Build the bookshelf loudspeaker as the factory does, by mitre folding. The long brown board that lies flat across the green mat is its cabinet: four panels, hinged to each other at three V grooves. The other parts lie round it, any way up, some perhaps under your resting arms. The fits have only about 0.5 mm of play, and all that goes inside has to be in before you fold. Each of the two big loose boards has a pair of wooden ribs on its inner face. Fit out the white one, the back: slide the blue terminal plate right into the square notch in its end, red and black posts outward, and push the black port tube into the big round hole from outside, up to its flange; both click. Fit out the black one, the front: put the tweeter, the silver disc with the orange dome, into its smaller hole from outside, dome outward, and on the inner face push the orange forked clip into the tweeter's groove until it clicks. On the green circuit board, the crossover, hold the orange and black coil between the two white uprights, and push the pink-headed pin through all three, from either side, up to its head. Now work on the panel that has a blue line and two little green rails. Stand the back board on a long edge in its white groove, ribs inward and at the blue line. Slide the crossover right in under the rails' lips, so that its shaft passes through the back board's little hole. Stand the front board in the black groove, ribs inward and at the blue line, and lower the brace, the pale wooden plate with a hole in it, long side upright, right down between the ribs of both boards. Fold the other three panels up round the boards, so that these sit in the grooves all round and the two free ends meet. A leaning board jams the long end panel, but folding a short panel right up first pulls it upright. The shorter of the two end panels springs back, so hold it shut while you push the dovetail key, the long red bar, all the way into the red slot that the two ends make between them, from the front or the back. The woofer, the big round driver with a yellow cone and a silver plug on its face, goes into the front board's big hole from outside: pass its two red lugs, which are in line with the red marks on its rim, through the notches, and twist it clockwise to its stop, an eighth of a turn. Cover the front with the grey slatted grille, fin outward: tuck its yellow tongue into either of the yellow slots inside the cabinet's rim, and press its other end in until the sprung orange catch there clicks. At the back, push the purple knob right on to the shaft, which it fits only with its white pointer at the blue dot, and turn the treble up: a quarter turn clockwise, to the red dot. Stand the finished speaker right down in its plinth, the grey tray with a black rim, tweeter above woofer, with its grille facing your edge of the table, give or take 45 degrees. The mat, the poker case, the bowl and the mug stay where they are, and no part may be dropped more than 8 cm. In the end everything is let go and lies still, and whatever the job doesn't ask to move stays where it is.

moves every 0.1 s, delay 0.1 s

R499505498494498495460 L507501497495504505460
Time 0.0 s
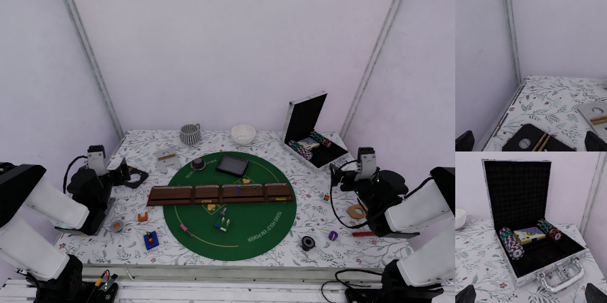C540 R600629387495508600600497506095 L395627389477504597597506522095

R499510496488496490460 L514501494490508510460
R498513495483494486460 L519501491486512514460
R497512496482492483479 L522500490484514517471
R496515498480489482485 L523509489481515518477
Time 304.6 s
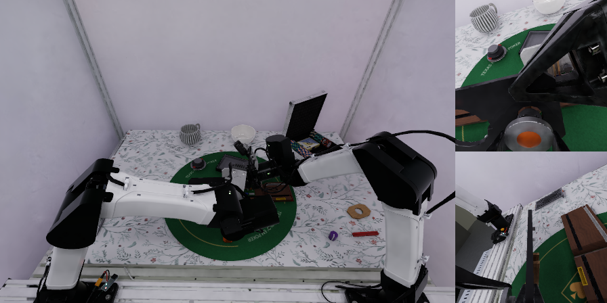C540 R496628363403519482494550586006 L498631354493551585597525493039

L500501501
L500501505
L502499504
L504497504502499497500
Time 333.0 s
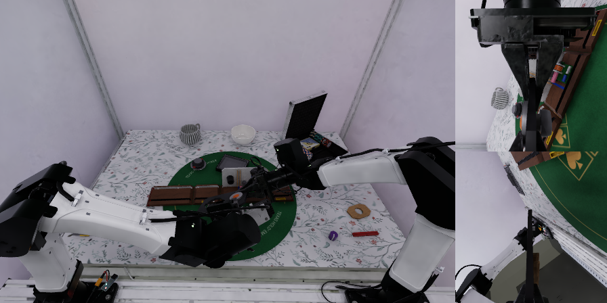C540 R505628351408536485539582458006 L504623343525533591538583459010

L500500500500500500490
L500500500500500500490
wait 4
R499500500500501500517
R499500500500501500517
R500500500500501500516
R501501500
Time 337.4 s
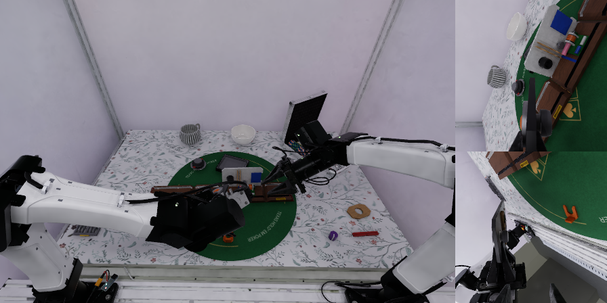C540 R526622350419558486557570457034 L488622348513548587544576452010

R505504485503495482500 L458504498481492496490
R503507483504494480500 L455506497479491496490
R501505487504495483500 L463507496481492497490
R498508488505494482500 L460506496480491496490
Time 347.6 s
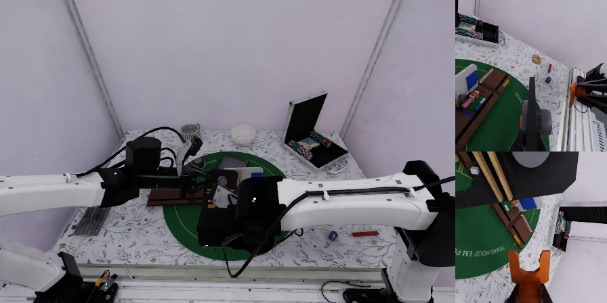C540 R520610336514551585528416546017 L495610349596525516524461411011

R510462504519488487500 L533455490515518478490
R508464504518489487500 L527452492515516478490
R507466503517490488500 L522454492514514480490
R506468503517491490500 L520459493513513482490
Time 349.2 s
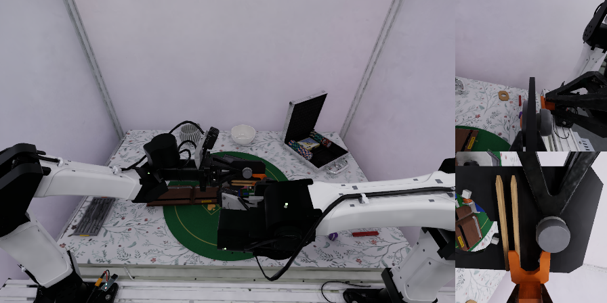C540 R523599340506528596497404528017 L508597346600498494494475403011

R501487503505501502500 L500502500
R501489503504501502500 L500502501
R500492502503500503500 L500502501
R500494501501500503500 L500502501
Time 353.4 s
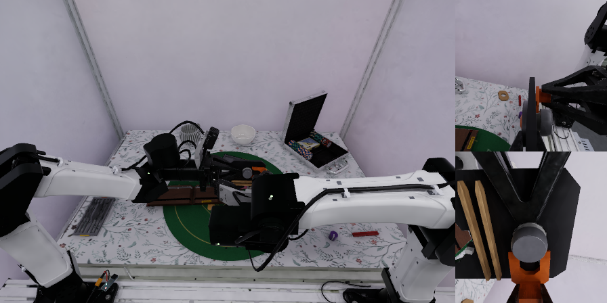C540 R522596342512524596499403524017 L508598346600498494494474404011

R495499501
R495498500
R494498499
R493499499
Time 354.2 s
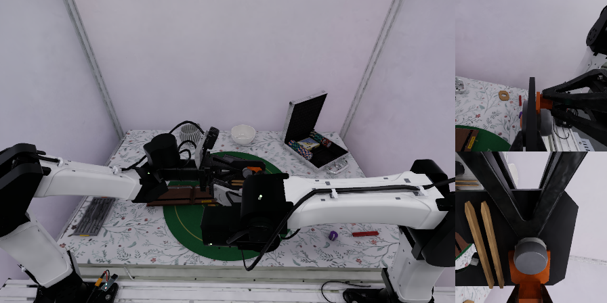C540 R519596342512524596498403524017 L508598346600498495494474404011

R500500500500500500500
R500500500500500500500
L500500498
L500500498
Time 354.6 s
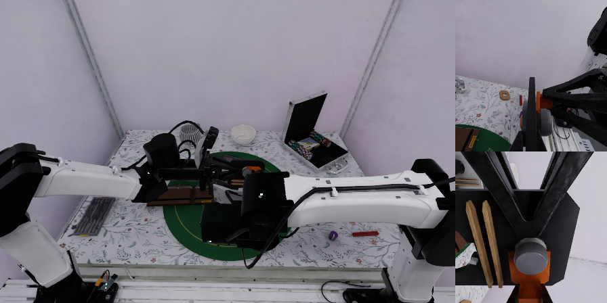C540 R519596343512524596497403524017 L508598347600498495495474404010

R499500498 L500500498
L500500498
R500500500 L500500498
L500500498
L500500498
L500500498
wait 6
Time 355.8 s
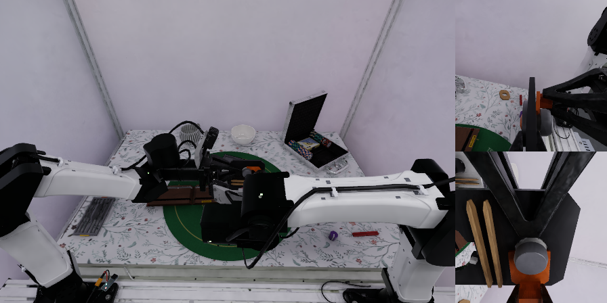C540 R519596343512524596495403524017 L508598347600498495495473404011

L500498498
L501498498
L500498499
L500498499
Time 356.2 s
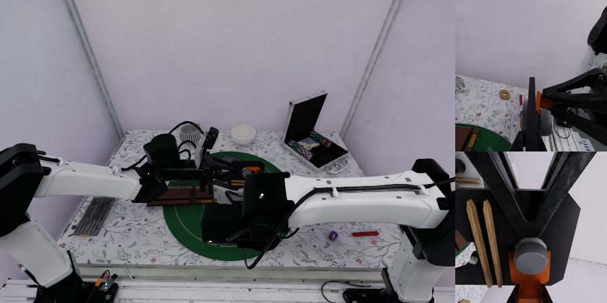C540 R519596343512524596496403524017 L508598347600498495495474404011

L500498499
L500498499
L500498499
L500498499
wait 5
R503499498
R505499496
R508499495
R511499496
R510499497
R512498497
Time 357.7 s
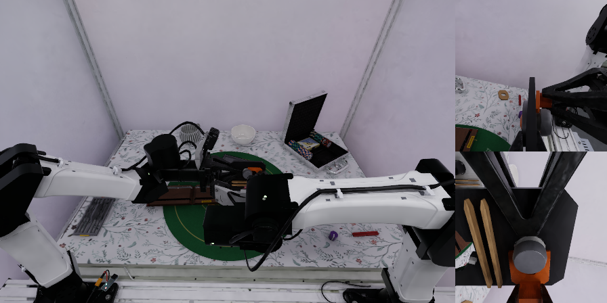C540 R521596342511524596498403524017 L508598346600498494494474404011

R512499497 L499499502
R511500497500499497500 L499499502
R509500497500499496500 L499499503
R506500498500499496500 L499499503
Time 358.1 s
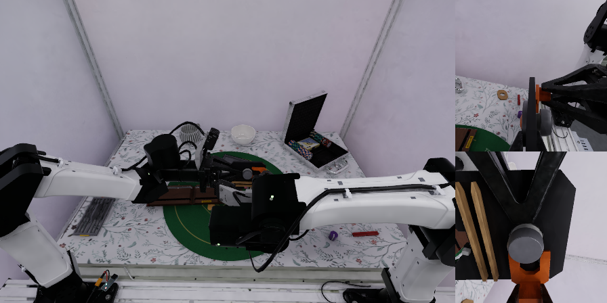C540 R523595342511524596499403524017 L508598345600498494493474404011

R501500499500500497500 L499499503
R500502499500500496500 L499499503
R500501499500499496500 L500499503
R500501499500499496500 L500499503
R500501499500500496500 L500499502
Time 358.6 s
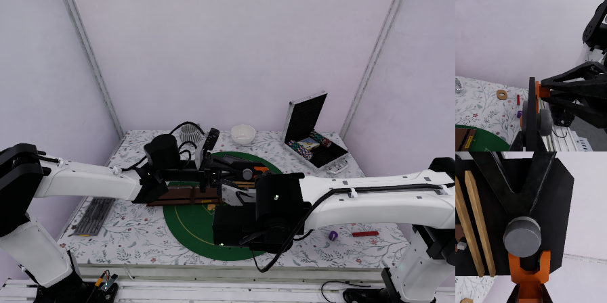C540 R524595341511524597499403524017 L508598345600498493493474404011

R500502499500500497500 L500499502
hold
R498502499
R497502499
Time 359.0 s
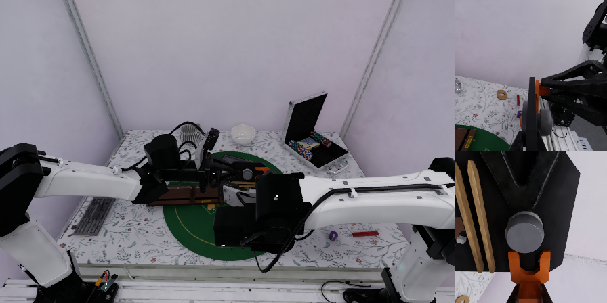C540 R525595341512524596496403524017 L508598345600498493493474404011

R497501499
R497500500
R498498500
R499498500
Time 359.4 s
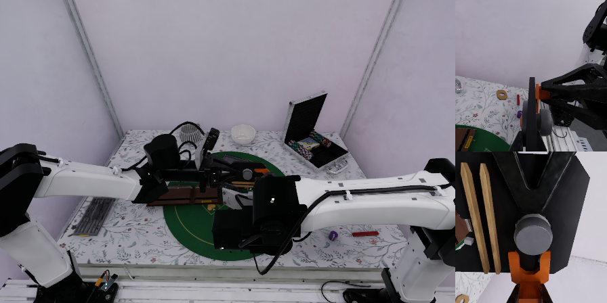C540 R524596341512524596495403524017 L508598345600498493493474404011

R499498500
hold
hold
hold
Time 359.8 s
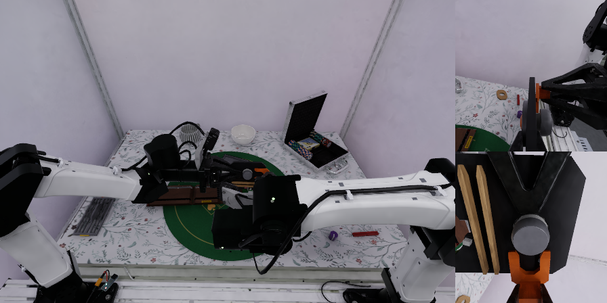C540 R524596341512524596496403524017 L508598345600498493493474404011

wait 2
R498500499499501502500
R497500498499502503500
R496501500499502503500
R498503501
R501504501
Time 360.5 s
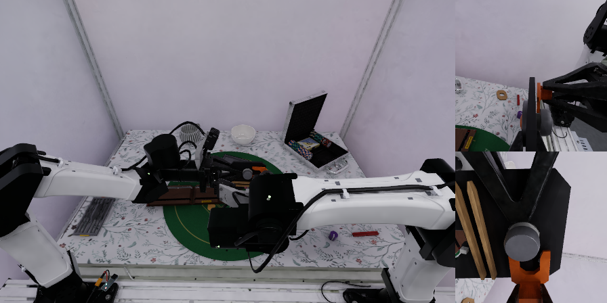C540 R522595341512524596500403524017 L508598345600498493493474404011

R502503501
R502503501
R502503501
R502503501
R502503501
R502503501
R502503501
R501502501
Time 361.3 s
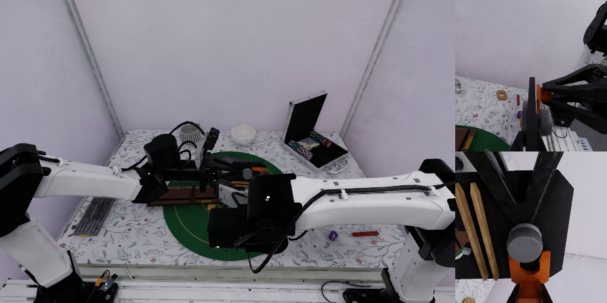C540 R522595341512524596500403524017 L508598345600498493493474404011

R501502500
hold
hold
hold
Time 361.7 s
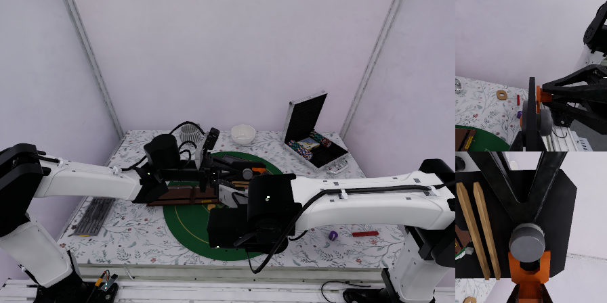C540 R522595341512525596500403525017 L508598345600498493493474404011

R500500501
R499500502501501499500
R497500503
R495501503
R495498503
R495495503
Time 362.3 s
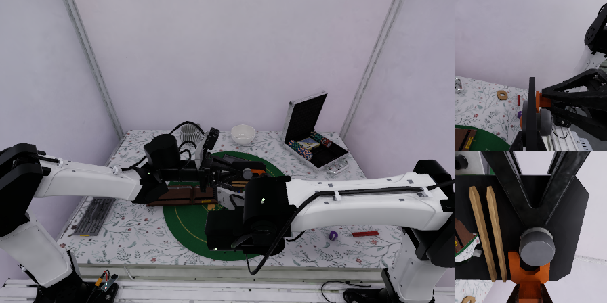C540 R521597341513525596498403525017 L508598346600498494493474404011

R494495501
R493496500501500501500
R493497500
R491497499501499501500
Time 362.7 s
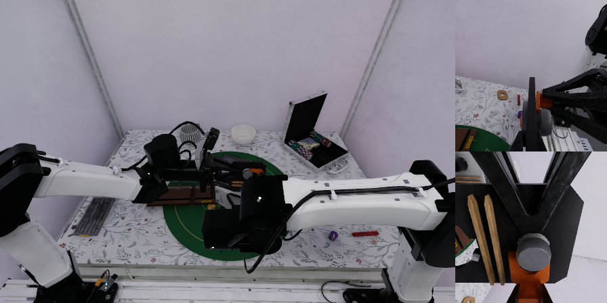C540 R520596341513525596498403525017 L508598345600498494493474404011

R490497500501498502500
R489498500501497503500
R487498501501497503500
R486498501501496505500
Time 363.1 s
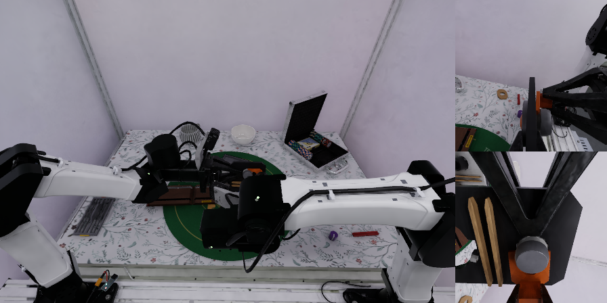C540 R520596342513525596495403526017 L508598346600499494494473404011

R500500500500500500500
R500500500500500500500 L500498499
L500498499
L500498499
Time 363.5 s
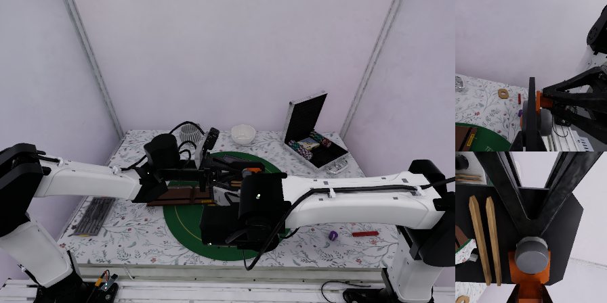C540 R519596342513525596493404526017 L508598346600499494494473404011

L500498499
L500498499
R500500500 L500498499
L500498499
L500498499
hold
L500498499
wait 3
R502500498
R505499496
R505499496
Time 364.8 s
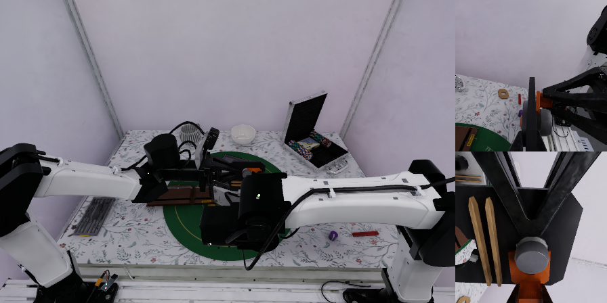C540 R520596342513525596494404526017 L508598346600499494494473404011

R508499496
R510499496
R509499496
R511498496
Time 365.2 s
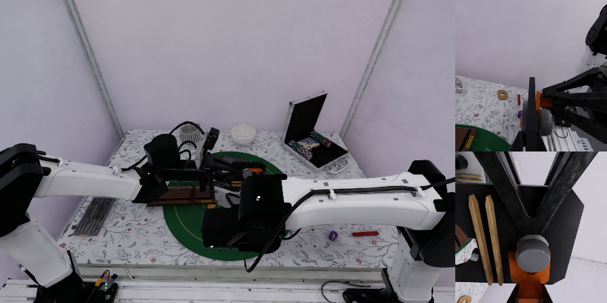C540 R520596342513524596494403525017 L508598346600498494494474404011

R513497495
R512497496
R509497496
R507496497 L500504500
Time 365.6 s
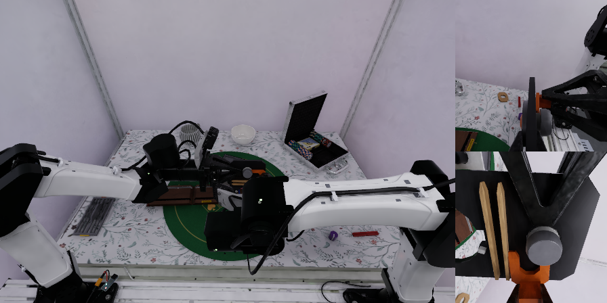C540 R522596341514524596493403525017 L508597346600497494493475403011

R507496497 L500504500
R507496497 L500504500
R507496497 L500504500
R506497497 L500504500
R503497498 L500504500
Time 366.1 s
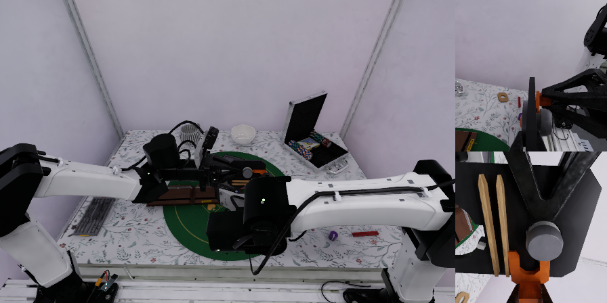C540 R523596341514525596493404526017 L508597346600497494493475403011

R501498499 L500505500
L501505500
L501505500
L500505501
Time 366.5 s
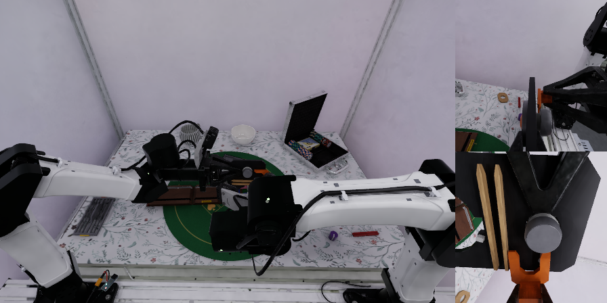C540 R524596340513525596493404526017 L508597346600497494493475403011

L500505501
L500504500
L501504500
L500503500
hold
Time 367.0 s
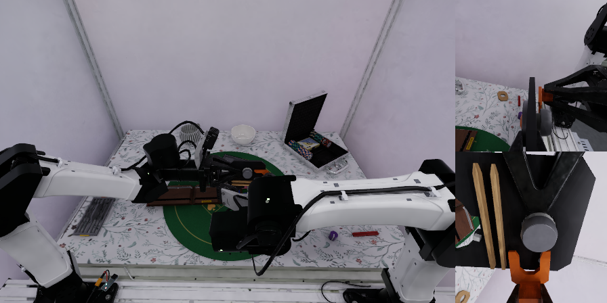C540 R524596340513525596493404526017 L508597346600498494494474404011

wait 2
R499498502502500504500
R498497505503501507500
R497497505503501506500
R495496505503501505500
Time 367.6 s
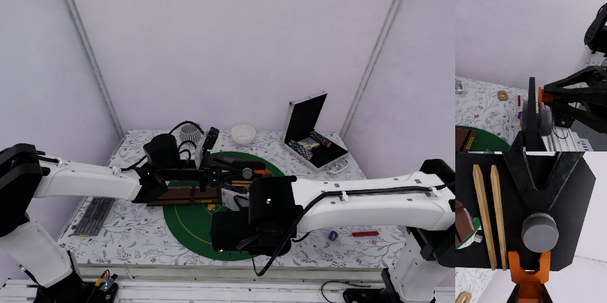C540 R524596340513525596496404526017 L508597346600498494494474404011

R496496505503501503500
R497496505503501502500
R497496505503501502500
R497496505503501502500
R498496505503501502500
R498496505503501502500
R498496505
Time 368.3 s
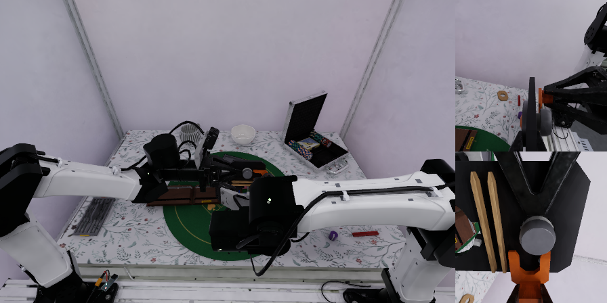C540 R523596340512525596497403526017 L508597346600498494494474404011

R497496503
R498497503
R498498502
R499500502
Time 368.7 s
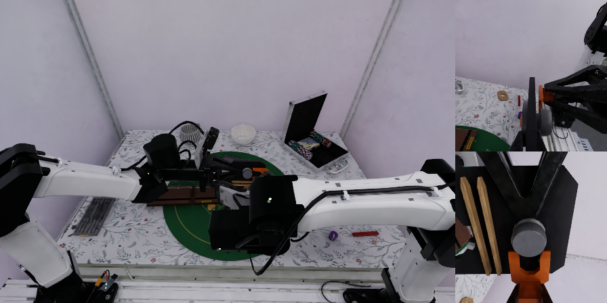C540 R523595341512523597499403524017 L508597346600498494494474404011

R499501501
R499502500
R499502500
hold
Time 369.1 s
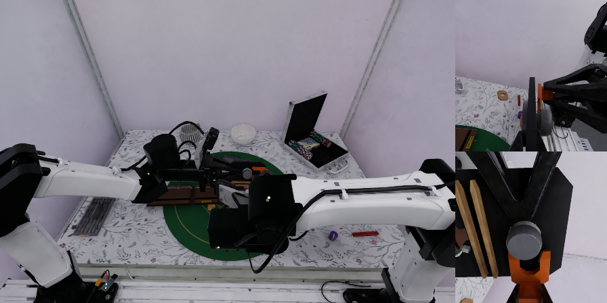C540 R522595341512523597499403523017 L508598346600498494494474404011

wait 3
R500501501
R499503502498501500500
R498503503
R496503504
R495504502
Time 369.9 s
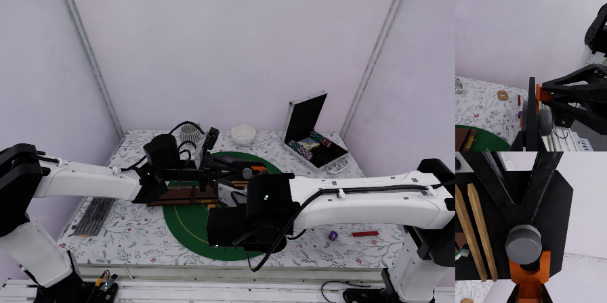C540 R522595342513523597500403523017 L508598346600498494494474404011

R495504501
R494504500
R493504498498499499500
R492504498
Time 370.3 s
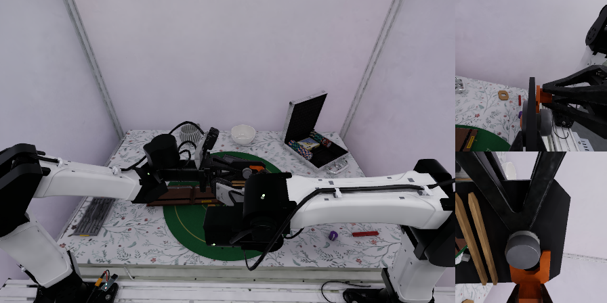C540 R521595342513523597500403523017 L508598346600498495494474404011

R492504498
R491503498498498499500
R489504498498497500500
R488503498499496501500
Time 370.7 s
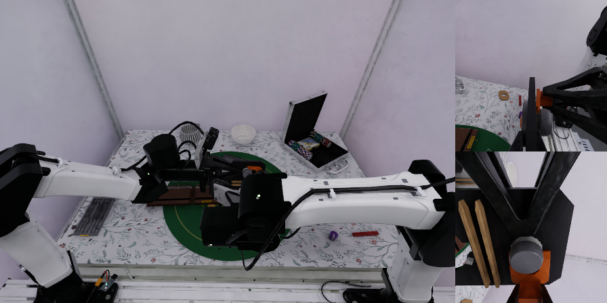C540 R520595342513523596498403523017 L508598346600498495494474404011

R486503498499495503500
R486503498499496505500
R500500500500500500500
R500500500 L502499499
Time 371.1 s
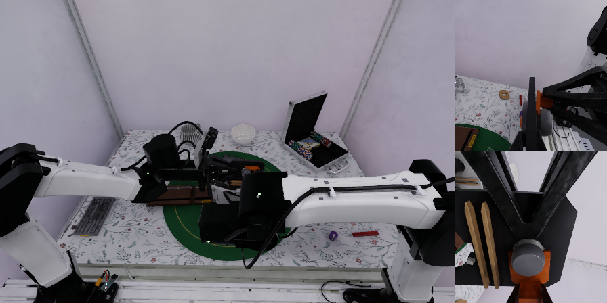C540 R518595343512523597493403524017 L507598347600498495495474404011

L502498499
L502499499
L502499499
R499500499 L502499499
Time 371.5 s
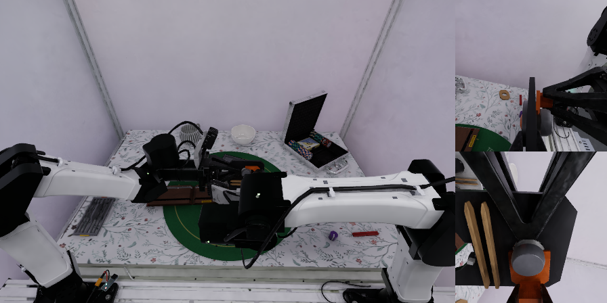C540 R518595343512523597494403524017 L507598347600498495495474404011

R500500500500500500500 L502499499
L502499499
L502499499
L501499499
L501499499
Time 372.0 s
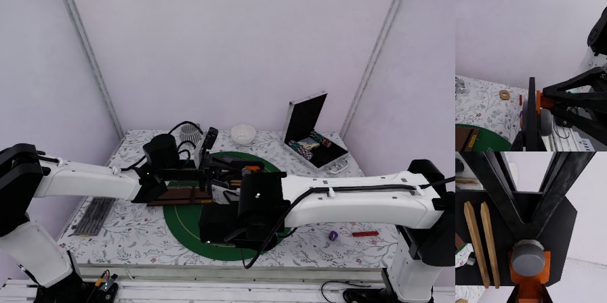C540 R519595343512523597494403524017 L508598347600498495495474404010

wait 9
R503500498
R506499496
R506499496
R509499496
R511498496
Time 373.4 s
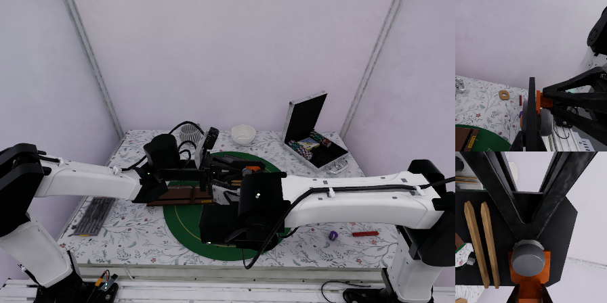C540 R519595343513523596493403524017 L508598346600498495494474404011

R512498496
R515498496
R517497495
R518497496 L499499502
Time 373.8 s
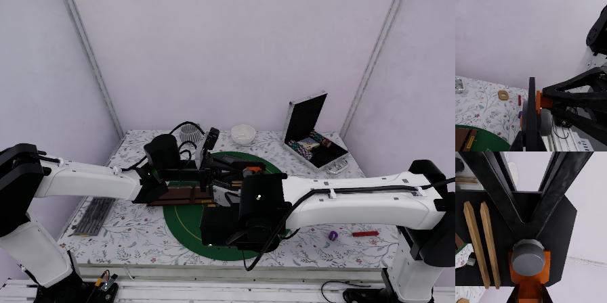C540 R520595342512523597495403524017 L508598346600498494494474404011

R516497497 L498499502
R514497497 L498499502
R512497497 L498500502
R511497497 L499500502
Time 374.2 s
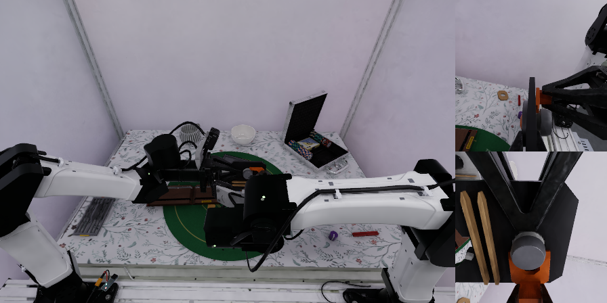C540 R521595342512523597496403524017 L508598346600498494494474404011

R511497497 L499500502
R511497497
R510497497
R507498498
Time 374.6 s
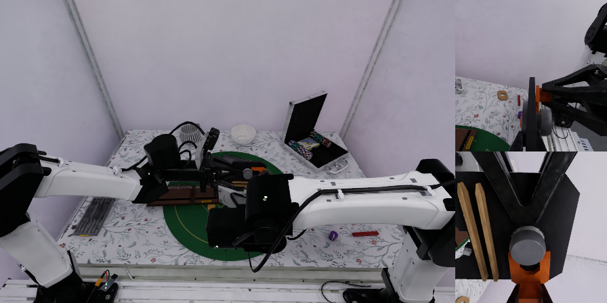C540 R523595341513523597495403524017 L508598345600498494493474404011

R503500499
hold
R499502499
R498502499
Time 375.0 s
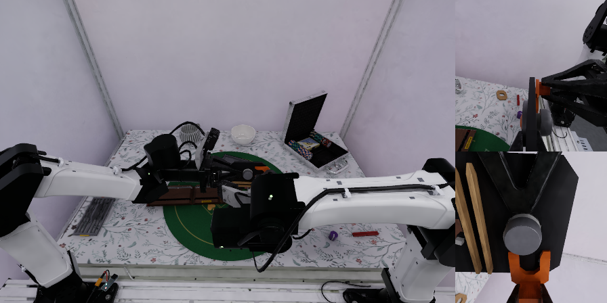C540 R524594341513523597494403524017 L508598345600498493493474404011

R498501499
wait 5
R498503499499501503500
R497505497499502506500
R496505499499502505500
R495505502499502503500
R495505503
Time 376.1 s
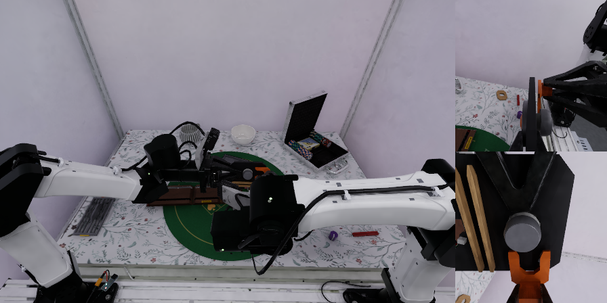C540 R524595341513523597497403523017 L508598345600498493493474404011

R496503503
R496502502
R497502502
R497502503
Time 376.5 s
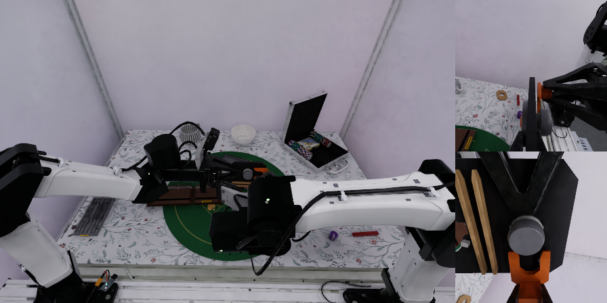C540 R524595341513523597498403523017 L508598345600498493493474404011

R497503502
R498503502
R499503502
R501502502
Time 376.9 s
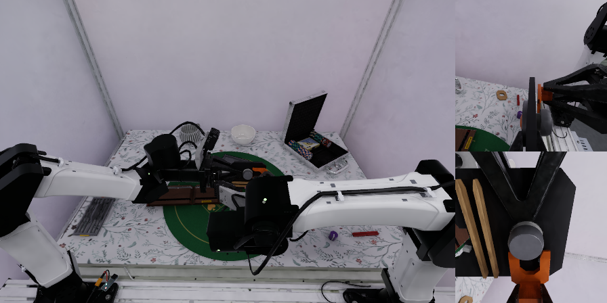C540 R523595341513523596498403523017 L508598345600498493493474404011

hold
hold
hold
hold
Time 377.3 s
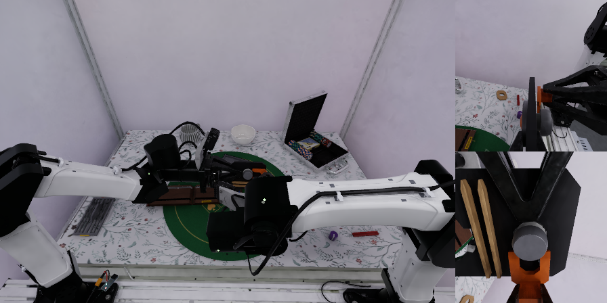C540 R523596341513524596498403524017 L508598345600498493493474404011

hold
R499499502
R498499503501500501500
R496499504
R495500504
R494499504
R494499502
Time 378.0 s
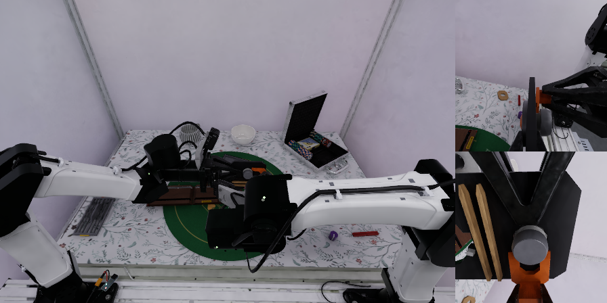C540 R522596342513524596500403524017 L508598346600498494494474404011

R493499500
R492500499
R492501498
R492501498501499498500
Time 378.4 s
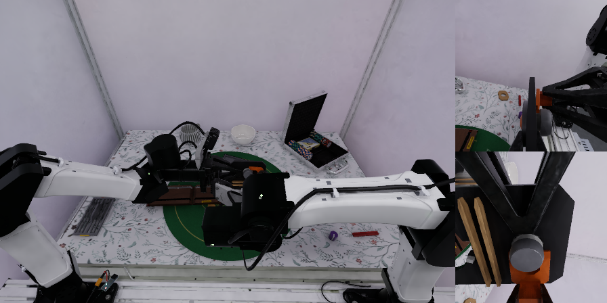C540 R520595342514524596499403524017 L508598346600498495494474404011

R490501498501498501500
R488501498501497502500
R487502499501496503500
R485502499501495504500
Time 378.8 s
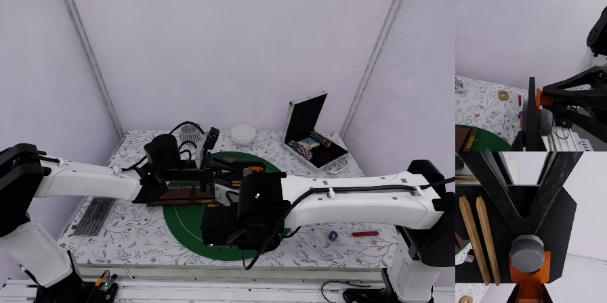C540 R520595342514524596497403525017 L508598346600498495494473404011

R500500500500500500500 L500499498
R500500500 L500499498
L501499498
L501499498
